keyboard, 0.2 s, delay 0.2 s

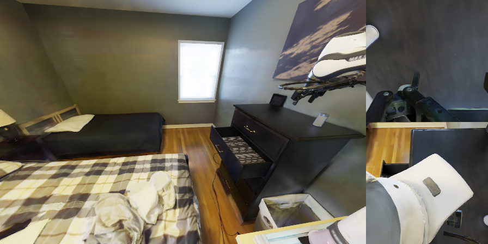R 757 183 630, 26 93 28, -97 23 11, 77. Camera 353, 1 46 89, 100 -2 0

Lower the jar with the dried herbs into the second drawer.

> d56 f3 k1 e1 j3 z5
